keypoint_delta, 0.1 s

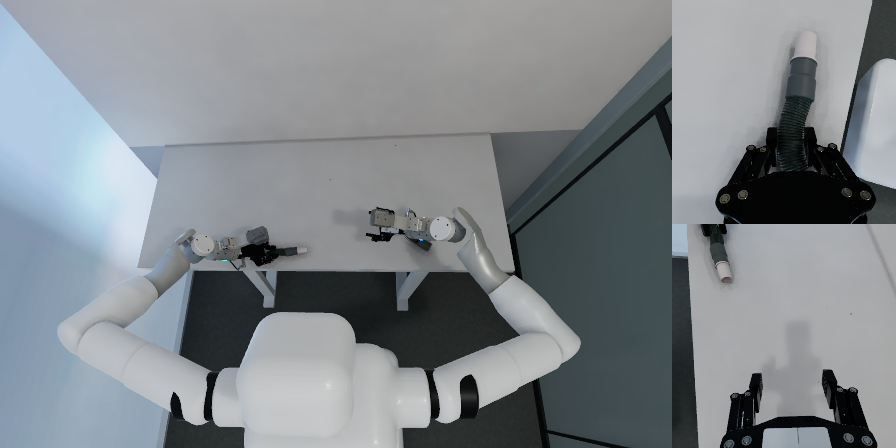R 93 1044 435, -67 66 35, 15 -34 93, 57. L -215 1173 392, 69 70 20, 28 0 -96, 24. Camera 1194, -1 92 39, 100 1 0

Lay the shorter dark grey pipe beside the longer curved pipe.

R487492502500502494495495502 L500500500496500513504500487
